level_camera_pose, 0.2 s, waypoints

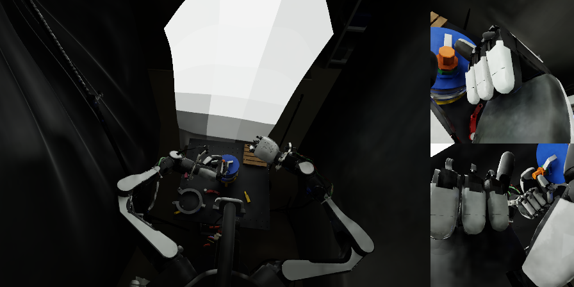R 232 911 584, -29 93 23, 84 37 -40, 64, tips 35 117 71, 40 28 77, 22 74 4, 36 74 -10, 49 73 -28. L 67 991 573, 65 39 65, 72 -4 -69, 23, tips 24 -95 83, 24 -45 84, 23 -73 23, 40 -70 13, 57 -68 2. Camera 1168, 2 83 56, 100 -3 0
R558728396471593523584537460064t500500500i500500500m500500500r500500500l500500500 L517748393565539565572496431023t500500500i500500500m500500500r500500500l500500500

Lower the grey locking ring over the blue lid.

R551730392475594522591531473032t502490499i501509498 L513743391564539566572497431065t499490502i499510503
